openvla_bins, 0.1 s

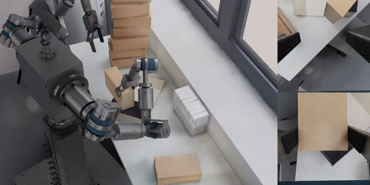R -75 3 2277, -20 37 91, 88 -34 33, 74. L -225 -253 2351, 19 78 59, -36 62 -70, 92. Camera 1840, 0 -69 -73

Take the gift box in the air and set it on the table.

128 128 128 128 128 128 91 134 136 125 127 137 135 252
